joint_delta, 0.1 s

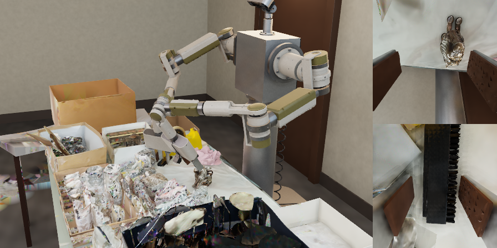R joints -25 93 -59 -110 -98 15, 452 -133 19, -18 -28 -94, -76 65 -5, 48. L joints 11 69 -68 -113 98 -64, 419 203 140, -55 -16 -82, 27 -96 0, 72. Camera 986 1676 890, -32 -88 -34, -94 34 0

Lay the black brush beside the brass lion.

R500500500499500500499 L484435465478492474499
